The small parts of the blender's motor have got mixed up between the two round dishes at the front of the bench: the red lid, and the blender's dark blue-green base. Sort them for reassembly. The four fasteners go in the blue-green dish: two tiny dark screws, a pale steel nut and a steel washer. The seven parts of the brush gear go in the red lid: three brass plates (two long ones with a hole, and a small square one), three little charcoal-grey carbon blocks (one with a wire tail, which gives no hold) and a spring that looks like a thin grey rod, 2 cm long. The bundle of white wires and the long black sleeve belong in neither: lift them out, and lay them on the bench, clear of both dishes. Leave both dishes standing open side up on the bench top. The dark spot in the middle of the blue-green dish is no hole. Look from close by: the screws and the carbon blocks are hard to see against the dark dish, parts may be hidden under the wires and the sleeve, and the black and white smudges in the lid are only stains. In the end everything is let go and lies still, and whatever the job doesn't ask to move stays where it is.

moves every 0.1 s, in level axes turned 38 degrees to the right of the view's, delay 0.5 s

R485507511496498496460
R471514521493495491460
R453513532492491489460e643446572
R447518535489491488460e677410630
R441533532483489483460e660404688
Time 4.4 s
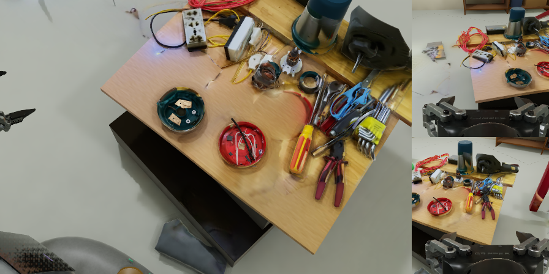C559 R584644302471559575593500536104e591604158 L423642291516559579598501479104e445608150

R438545531478487479467e614412730
R451553530476487472482e560414742
R473558535475489465493e516405742
R490565544474489458500e481381748
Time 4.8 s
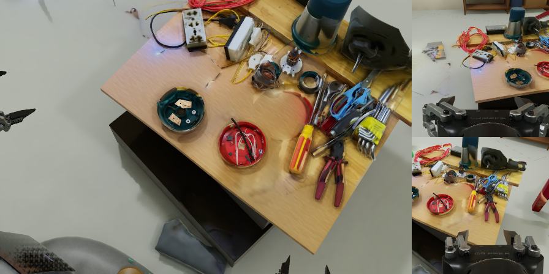C559 R574646312473565571591494540057e611602172 L423642291516559579598501479104e445608150

R503570556473488451500e448358749
R513573570474486445500e413334746
R520572586476483441500e376311736
R531571603479481438500e338294716
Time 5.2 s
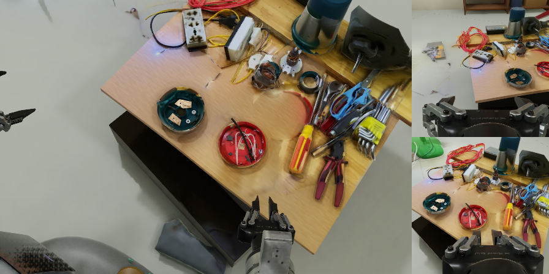C559 R540647321458569559583503556019e640594216 L423642291516559579598501479104e445608150

R543565624484480436500e301289683
R562561643491482438500e286308640
R576557666498484441500e280345595
R584543681505489448500e305392552
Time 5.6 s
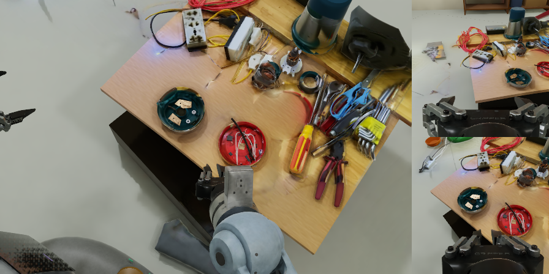C559 R510657319448578535571516569019e632591257 L423642291516559579598501479104e445608150

R575525683510491458500e343445520
R550499651513496473500e405483503
R522490591509499486500e452499498
R504492536505500496500
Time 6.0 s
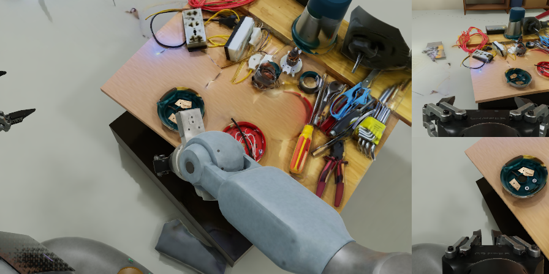C559 R490677309460591496552527581019e601568300 L423642291516559579598501479104e445608150

R504501503
R502502498
R502501499
hold
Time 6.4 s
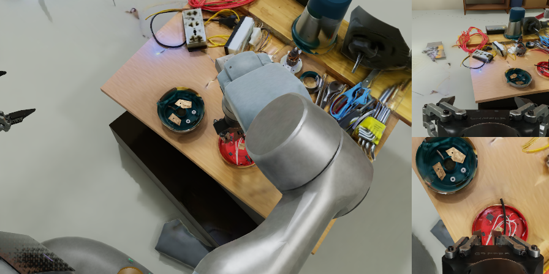C559 R508688350498600497548503587019e558546311 L423642291516559579598501479104e445608150

hold
hold
hold
R502503501500496500500
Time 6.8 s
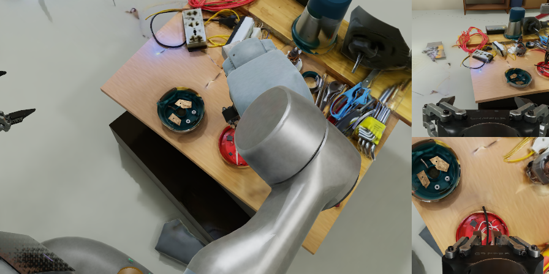C559 R509687355499600500549500587019e555546311 L423642291516559579598501479104e445608150

R503505503500492500500
R502511503500495500500
R500516503
R498515500
R498510500
R498506502
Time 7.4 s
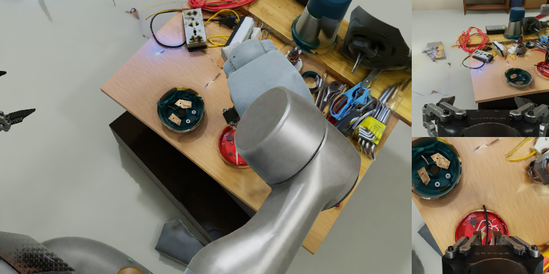C559 R510688355500600500545500589019e555547311 L423642291516559579598501479104e445608150

R498505502
R497503502
R497502502
R497500501
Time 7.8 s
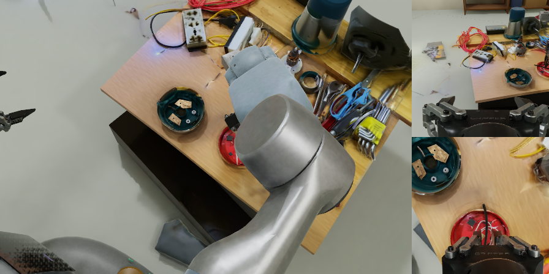C559 R511694355500600499542501591019e555552311 L423642291516559579598501479104e445608150

hold
hold
hold
hold
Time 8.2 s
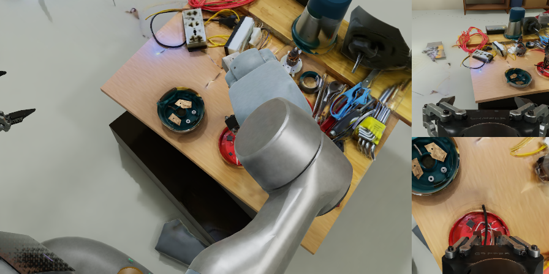C559 R511696356500600500542500591019e555555311 L423642291516559579598501479104e445608150

hold
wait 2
R500501501500500500495
R500502501500500500495
R500502500500500500492
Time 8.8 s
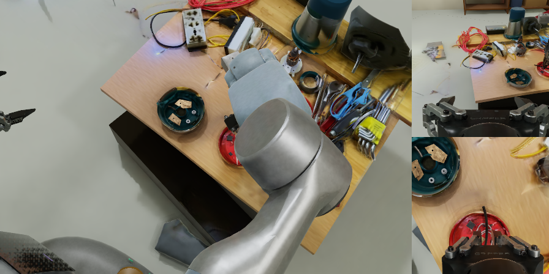C559 R511696356500600500542500591019e555555311 L423642291516559579598501479104e445608150

R500501499500500500493
R500500499500500500494
R500500499500500500495
R500500500500500500495
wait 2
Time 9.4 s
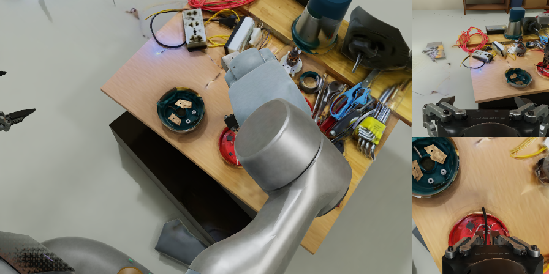C559 R511696356500600500542500591011e555555311 L423642291516559579598501479104e445608150

hold
R500496500500500500505
R500491500
R500476500
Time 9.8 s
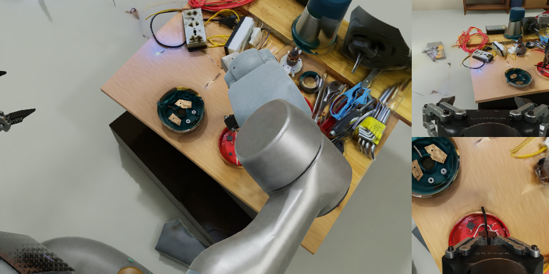C559 R511696356500600500542500591003e555555311 L423642291516559579598501479104e445608150

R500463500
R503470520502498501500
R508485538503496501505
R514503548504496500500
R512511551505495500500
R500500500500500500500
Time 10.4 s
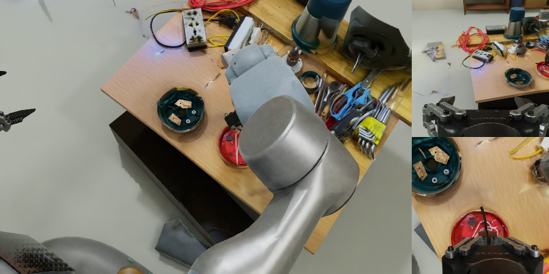C559 R511690356500600500543501590001e556552311 L423642291516559579598501479104e445608150

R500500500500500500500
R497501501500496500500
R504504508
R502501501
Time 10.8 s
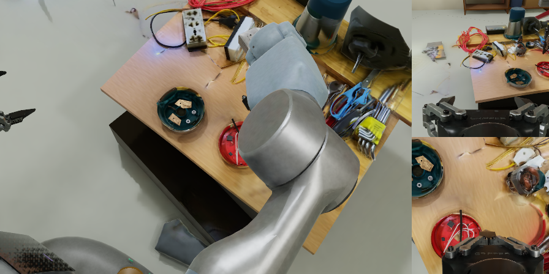C559 R514685370499600503537497593000e555550311 L423642291516559579598501479104e445608150

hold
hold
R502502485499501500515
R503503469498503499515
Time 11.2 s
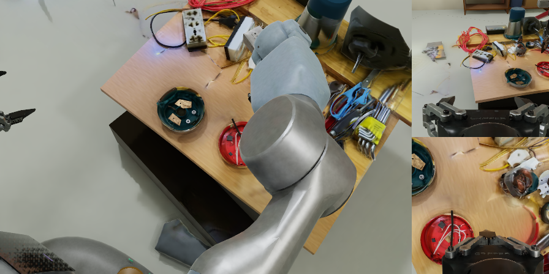C559 R514686372499600504535497594000e556554311 L423642291516559579598501479104e445608150

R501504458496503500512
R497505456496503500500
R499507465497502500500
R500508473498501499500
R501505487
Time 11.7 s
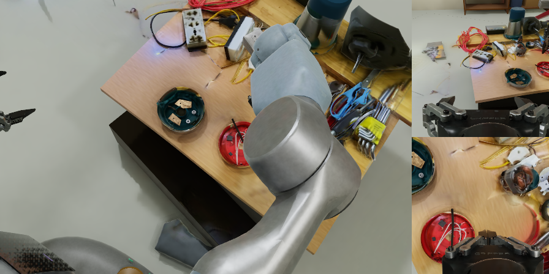C559 R516686369500600504537496593007e557552312 L423642291516559579598501479104e445608150

R500501495
hold
hold
R500510500
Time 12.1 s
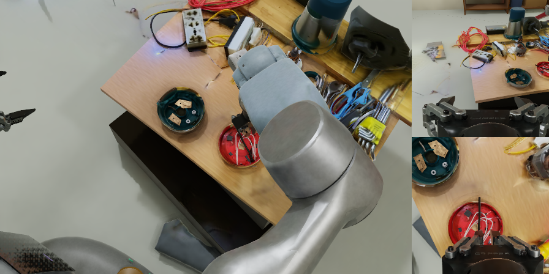C559 R515688355500600500541500591014e562548312 L423642291516559579598501479104e445608150

R499519500
R499519499
R500513500
R500508501
R500507500
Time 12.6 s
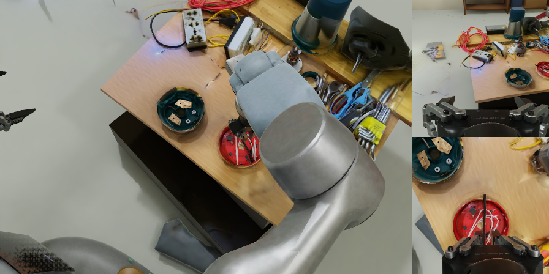C559 R515690353500600500542500591014e562549312 L423642291516559579598501479104e445608150

R499505500
R499504500
R499502499e494498500
Re495497500
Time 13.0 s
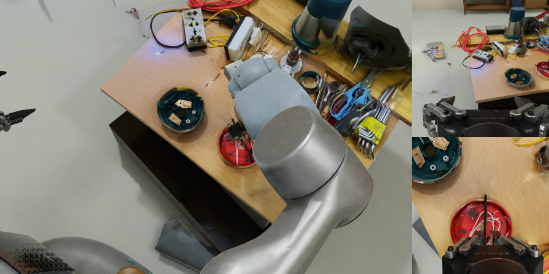C559 R515695353501600500542500591014e561553312 L423642291516559579598501479104e445608150

hold
hold
hold
hold
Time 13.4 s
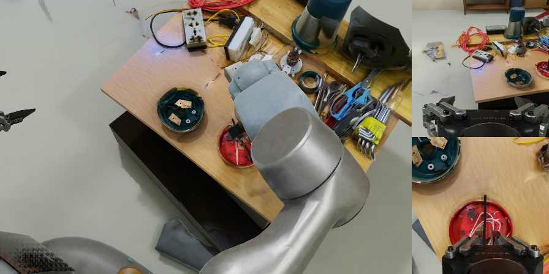C559 R515697353501600500542500591014e560555312 L423642291516559579598501479104e445608150

hold
R500501500500500501495
R500502500500500501495
R501502500500500500494
R500501500500500500495
R500501500500500500495
hold
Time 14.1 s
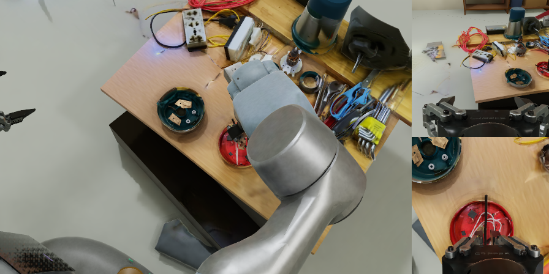C559 R515697353500600500542500591014e559554312 L423642291516559579598501479104e445608150

hold
hold
R500497500
R500494500500500500505
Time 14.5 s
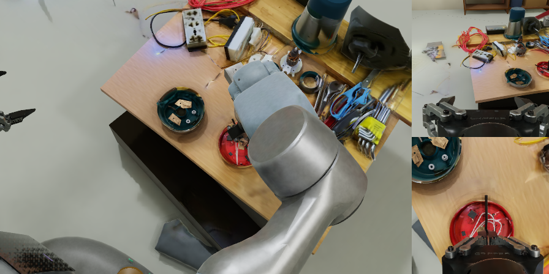C559 R515698353500600500542500591004e559554312 L423642291516559579598501479104e445608150

R500479500
R501466501
R504468521500498500500
R509478538500495500500
R515496553502495500500
R516509556502495500500
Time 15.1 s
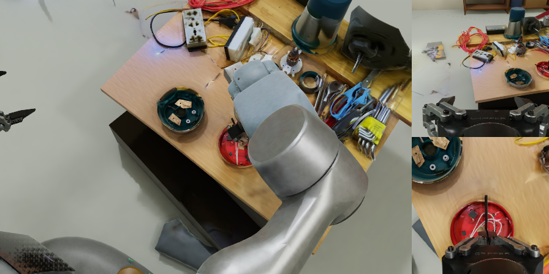C559 R515696352500600500542500591003e559553312 L423642291516559579598501479104e445608150

R512520540501496499500
R507522528501498500500
R500520512
R498517505
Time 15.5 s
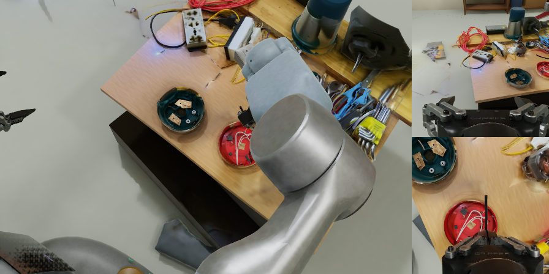C559 R518686361500600498537502593003e559549311 L423642291516559579598501479104e445608150

R498511502
R497508500
R498503500
R498500500
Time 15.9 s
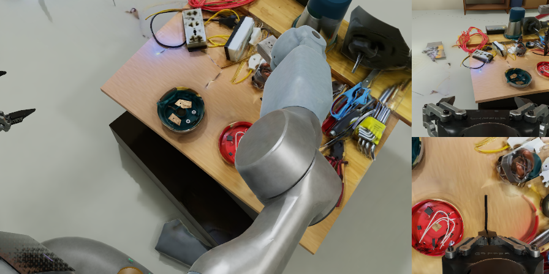C559 R523694374501600499530501595003e555566310 L423642291516559579598501479104e445608150

hold
hold
hold
R499496500500500500514
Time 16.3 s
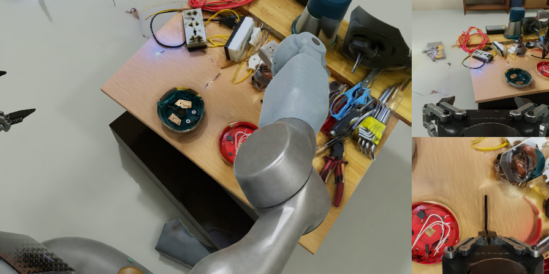C559 R522698375500600499531501595003e555573309 L423642291516559579598501479104e445608150

R499493500500500500513
R500490501501500500509
R500490502
R500483492500509500500
R499475484500518500500
R499477470500524501500
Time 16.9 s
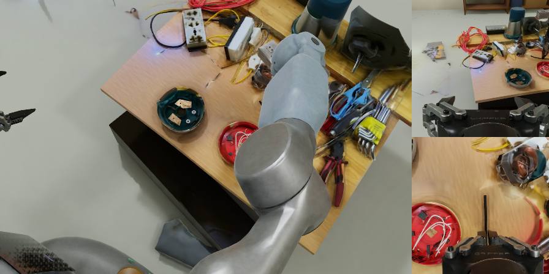C559 R522697375500600499531501595009e556572309 L423642291516559579598501479104e445608150

R507483460500529497500e483431500
R514493453499531496500e496448499
R516499451498531496500e509465499
R513505457498523497500e516483500
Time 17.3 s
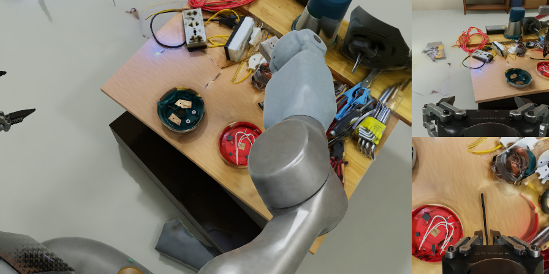C559 R521692374499600500541501591014e559565311 L423642291516559579598501479104e445608150

R505508469498513499500
R497504486499506501500
R499501496
hold
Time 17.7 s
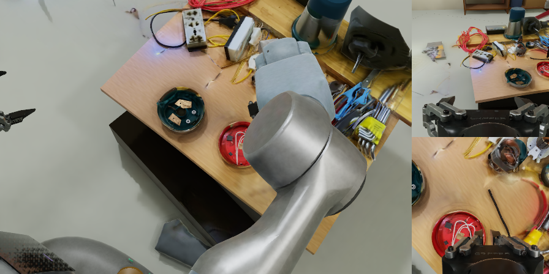C559 R519687363498600501570500571014e557547311 L423642291516559579598501479104e445608150

hold
hold
R500505501
R500511501
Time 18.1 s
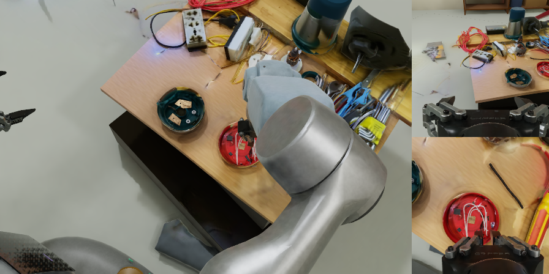C559 R521689353500600499582501558014e561544311 L423642291516559579598501479104e445608150

R500517500
R500518499
R501515499e506517501
R501511500e507515501
R499508500
R500506500
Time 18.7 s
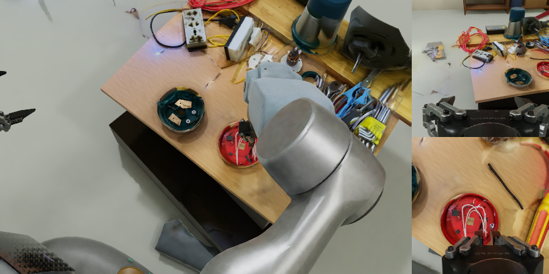C559 R521692353499600499582501557014e561546312 L423642291516559579598501479104e445608150

R500504500
R499503499
R499502499
R500502499
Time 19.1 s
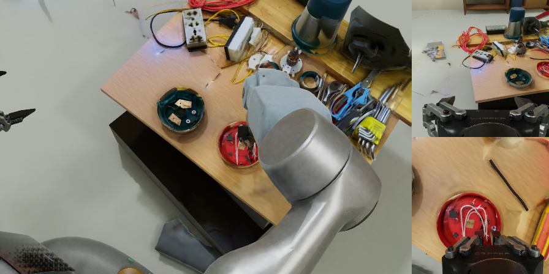C559 R521697353500600499582501558014e562552312 L423642291516559579598501479104e445608150

R500502499
R500502499
R500502498
R500502498
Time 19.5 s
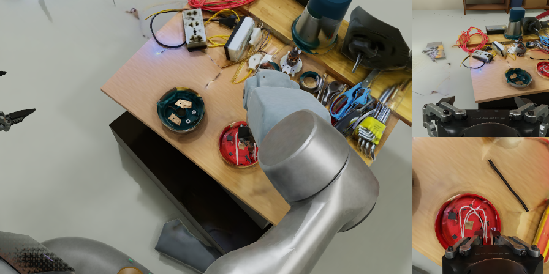C559 R521698354500600500582501557014e562553312 L423642291516559579598501479104e445608150

R500502499
R500502499
R500502498
R500502498
R500502499
R500502499
R500502498
R500502498500500499495
R500501498500500499495
R500501498500499500494
R500501498500499500495
R500501498500500500495
R500500498500500500495
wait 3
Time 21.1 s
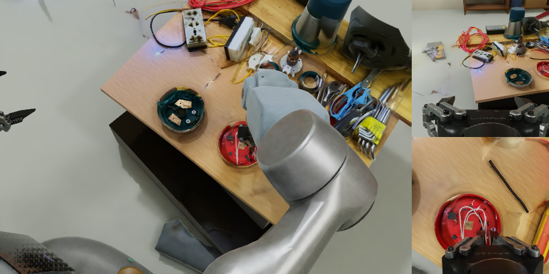C559 R521699354500600500582500558007e562553312 L423642291516559579598501479104e445608150

hold
R501497501500500500505
R500493501
R500480502
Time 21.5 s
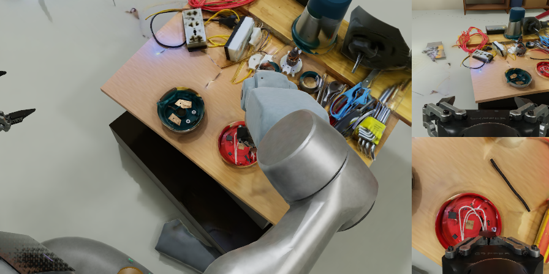C559 R521699353500600500582500558001e562553312 L423642291516559579598501479104e445608150

R500468502
R515469499500498500500
R529476494500495500500e533475496
R549488488500494500500e542480494
R554495483500493501500
R552505484499493500500
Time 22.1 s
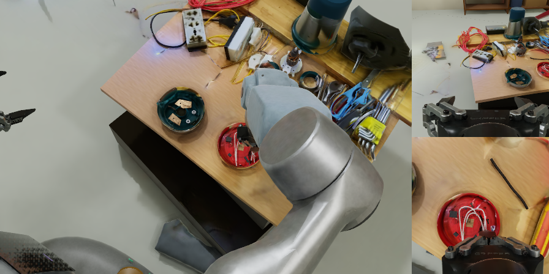C559 R521694353500600499582500558001e564549312 L423642291516559579598501479104e445608150

R545513486499494500500
R529517492500495500500
R519520493499497500500e497507502
R506519497e489508504
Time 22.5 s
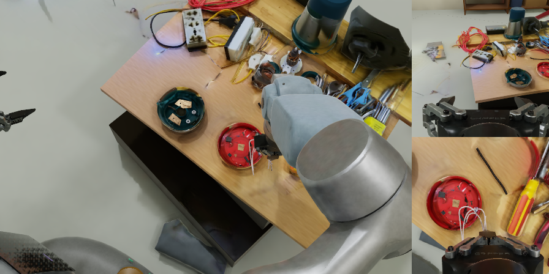C559 R536686350500600500577500564001e575540310 L423642291516559579598501479104e445608150

R504516502
R501512502
R500508502
R499504502
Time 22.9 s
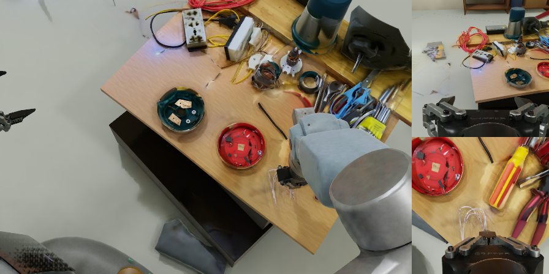C559 R552692345500600500571500570001e584540308 L423642291516559579598501479104e445608150

R499501502
R499500502
R499499502
R499499502
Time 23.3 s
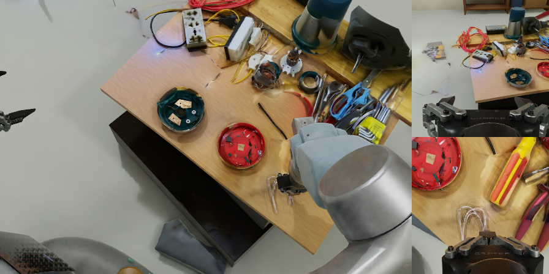C559 R553698344500600499571501571001e581543309 L423642291516559579598501479104e445608150

R499499502
hold
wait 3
R499497500500500500514
R499493500500500500514
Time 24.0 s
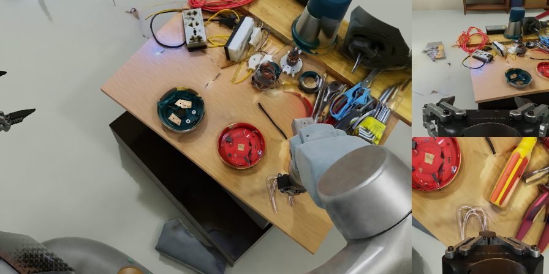C559 R553698345500600499571500571001e581544310 L423642291516559579598501479104e445608150

R500491500500500500510
R500491499
R490481502501500501500
R479470506e490475498
R458476513501500502500e479486501
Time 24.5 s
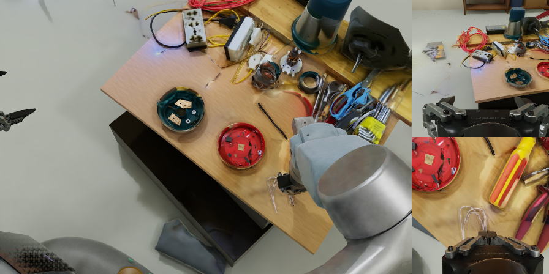C559 R553698345500600499571500571007e581543310 L423642291516559579598501479104e445608150

R446489517502500502500
R440499518
R440501518502500501500
R445503519502500502500e475523504
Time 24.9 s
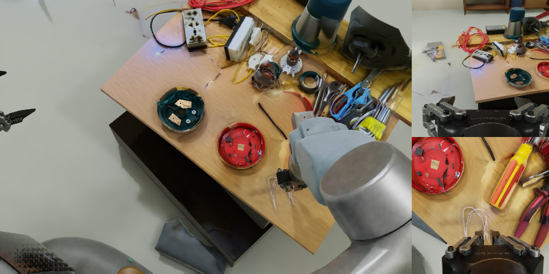C559 R550691346500600500571500571013e580540309 L423642291516559579598501479104e445608150

R452505517e480525503
R466510513501501501500
R473513509
R490510503
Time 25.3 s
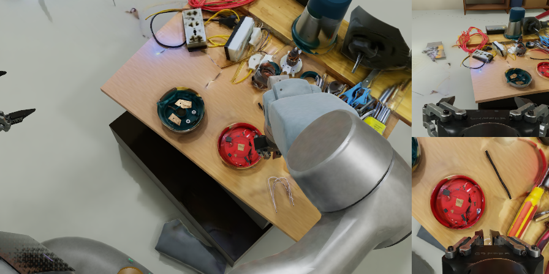C559 R529687352497600502571500571013e569539310 L423642291516559579598501479104e445608150

R498504501
hold
hold
hold
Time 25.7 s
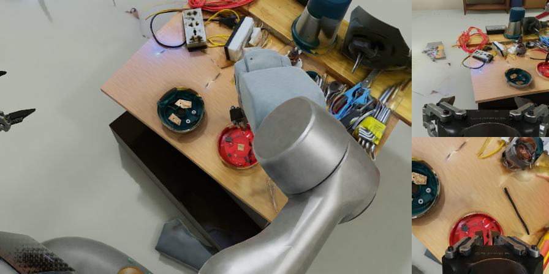C559 R511689358496600504570500571013e560547312 L423642291516559579598501479104e445608150

R500509499501493500500
R499517498501485500500
R501518497500489499500
R502512499
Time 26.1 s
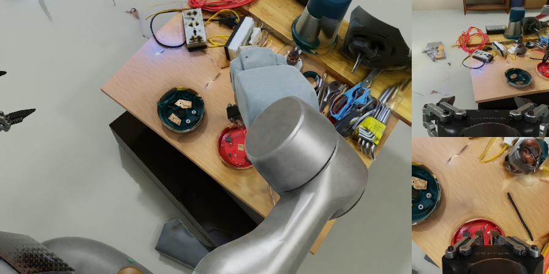C559 R509691359496600504571500571013e558550312 L423642291516559579598501479104e445608150

R501507502e504509500
R500506501e505508500
R499505500
R500503500
hold
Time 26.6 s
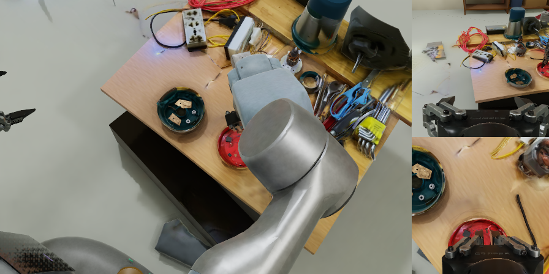C559 R509696358495600504561500580013e556554312 L423642291516559579598501479104e445608150

hold
hold
hold
R500501500500500500495
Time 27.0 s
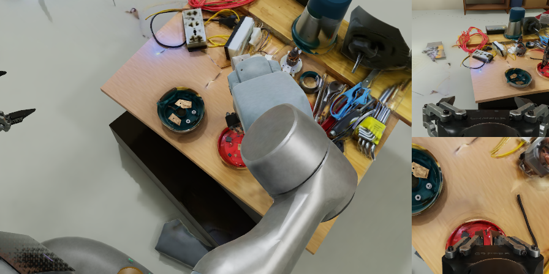C559 R509698358495600504560499580013e557556312 L423642291516559579598501479104e445608150

R500501500500500500495
R500501500500500500495
R500501500500500500495
R500500500500500500495
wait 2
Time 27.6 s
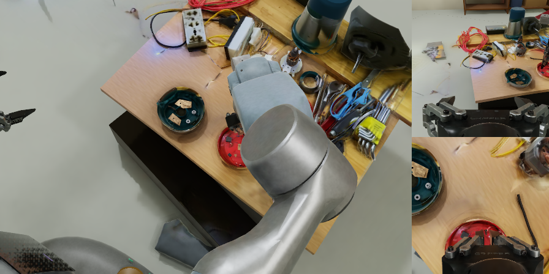C559 R509698358495600504560499580010e557557311 L423642291516559579598501479104e445608150

R500497501
R500494500500500500505
R500486500
R500479500
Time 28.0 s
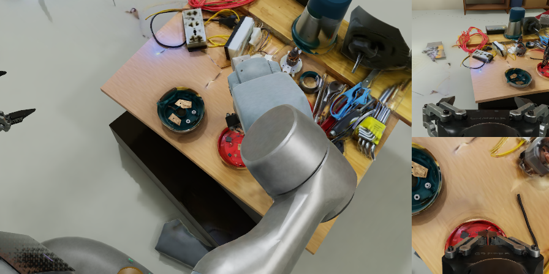C559 R509699358495600504560499580004e557556312 L423642291516559579598501479104e445608150

R485474496502501502500
R471472490504502503500
R451483479504502504500
R441494475505502504500e492509500
R440501472505501504500e491520500
R445504473503502505500
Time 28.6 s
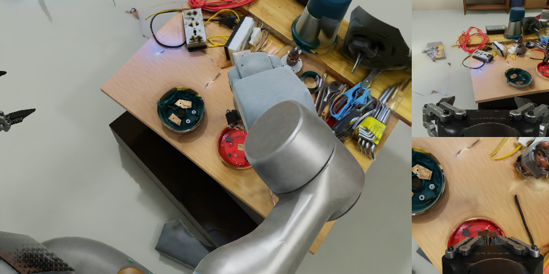C559 R509693358495600505561499579004e558552312 L423642291516559579598501479104e445608150

R459507481502502503500
R470511486501502503500
R486519493
R496525497
